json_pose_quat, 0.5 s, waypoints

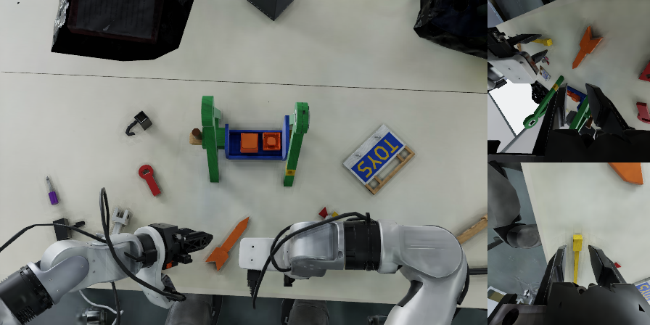R 178 -61 29, -1 2 -100, 100 4 -1, 32. L 195 95 84, 29 -62 -73, 13 78 -61, 26. Camera 145 19 834, 24 2 -97, 10 -100 0
{"right": {"position": [0.178, -0.061, 0.029], "rotation": [0.009, -0.694, -0.720, -0.003], "gripper": 0.032}, "left": {"position": [0.195, 0.095, 0.084], "rotation": [0.163, 0.012, 0.929, -0.332], "gripper": 0.026}}

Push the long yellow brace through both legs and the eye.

{"right": {"position": [0.177, -0.061, 0.014], "rotation": [0.007, -0.693, -0.721, -0.004]}, "left": {"rotation": [0.163, 0.013, 0.929, -0.332], "gripper": 0.028}}
